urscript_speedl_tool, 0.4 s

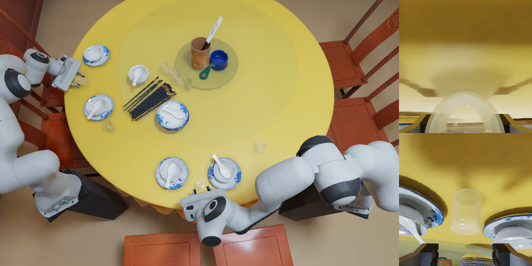R -4 1168 207, -13 64 76, -97 7 -22, 51. L -708 1238 853, 80 56 -22, 28 -3 96, 50. Camera 1264, -1 92 39, 100 1 0

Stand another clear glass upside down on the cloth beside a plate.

speedl(in_tool([-0.084, -0.059, 0.042, 0.05, 0.62, -0.31]), a=5) # right
rq_move(116) # right
speedl(in_tool([0.000, -0.001, 0.001, 0.01, 0.02, 0.01]), a=5) # left
rq_move(51) # left
